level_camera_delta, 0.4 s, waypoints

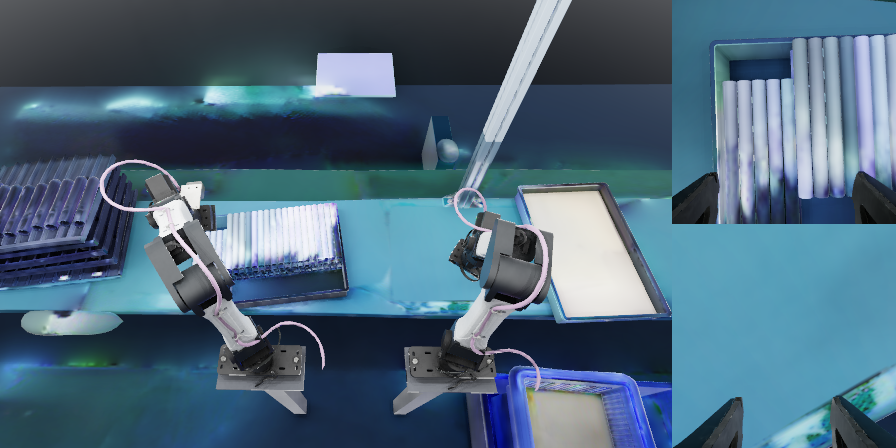R 354 1012 469, 8 95 30, 82 10 -56, 39. L -386 890 544, -3 88 48, 100 -1 8, 61. Camera 1155, -2 86 51, 100 2 0

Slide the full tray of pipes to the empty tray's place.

R360500513493466502501 L464554523503499500494
